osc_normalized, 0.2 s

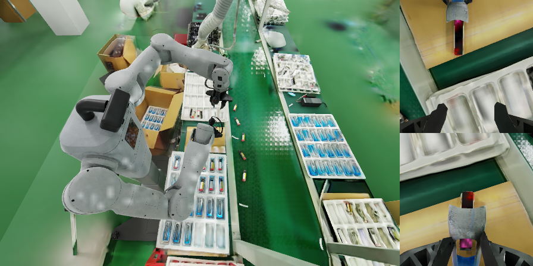R 379 241 84, 24 59 -77, 93 -37 0, 24. L 404 326 196, 0 1 -100, -93 38 1, 40. Camera 307 -283 917, -1 52 -86, 100 0 -1

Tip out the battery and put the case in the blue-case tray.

[0.000, 0.000, 0.000, 0.000, 0.000, 0.000, 0.69, 0.000, 0.000, 0.000, 0.000, 0.000, 0.000, 0.02]
